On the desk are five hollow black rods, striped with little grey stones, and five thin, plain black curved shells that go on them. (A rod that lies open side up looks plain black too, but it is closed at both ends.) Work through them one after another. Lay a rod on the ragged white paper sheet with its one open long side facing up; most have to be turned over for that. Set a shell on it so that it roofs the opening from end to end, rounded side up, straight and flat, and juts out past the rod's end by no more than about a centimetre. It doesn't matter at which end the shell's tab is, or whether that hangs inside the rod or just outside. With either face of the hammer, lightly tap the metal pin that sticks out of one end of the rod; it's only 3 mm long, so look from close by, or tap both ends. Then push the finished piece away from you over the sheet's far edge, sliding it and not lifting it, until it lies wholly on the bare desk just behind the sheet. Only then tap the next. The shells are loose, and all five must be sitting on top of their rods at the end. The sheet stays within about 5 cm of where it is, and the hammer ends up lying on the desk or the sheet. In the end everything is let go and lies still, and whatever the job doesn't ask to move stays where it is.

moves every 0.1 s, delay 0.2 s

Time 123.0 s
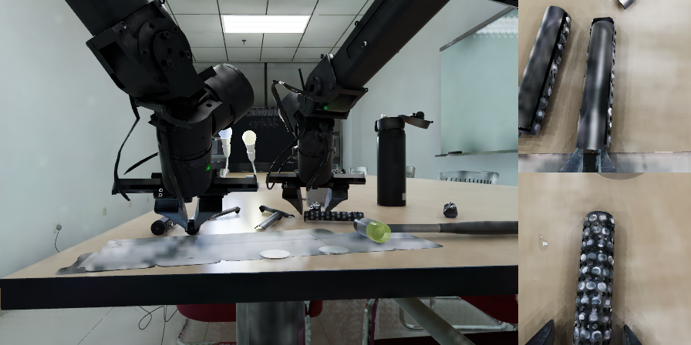C500 R526522409510576564598502482040 L474520367490570570599501514007

R507498505503503497500 L503502506
R507498505503503497500 L504502503
R507497505503503497500 L504501501
R508498505503503497500 L504501500
R507498505503503497500 L504501500
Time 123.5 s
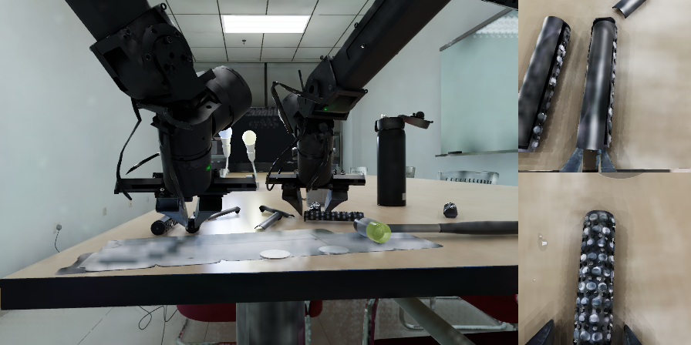C500 R526522409510576564598502482040 L474521369489570570599501514007

R507498505503503497500 L504501501
R507497505503503497500 L504501501
R507497505503503497500 L504501500
R507498505503503497500 L505501500
R507498505503503497500 L504501500
R507498505503503497500 L504501501
R507497505503503497500 L504501501
R507497505503503497500 L504501500
R506497504503502497500 L504501500
R506497504503502497500 L504501500
R506497503502502497500 L504501501
R506497503502502497500 L504501501
R506497503502502497500 L503501501
